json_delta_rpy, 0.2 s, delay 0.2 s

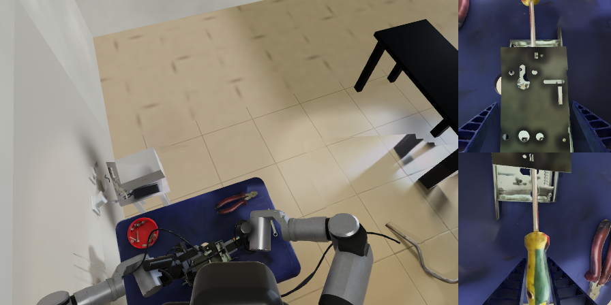R 350 -74 67, 12 21 -97, 86 47 20, 30. L 269 97 35, 27 -60 -75, -91 -42 0, 103. Camera 50 -15 1295, 49 -1 -87, -3 -100 0

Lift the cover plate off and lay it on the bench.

{"right": {"position": {"x": -0.2, "y": -0.4, "z": -0.3}, "grip": 0.00}, "left": {"position": {"x": 2.4, "y": -8.4, "z": 1.1}, "grip": 0.96}}
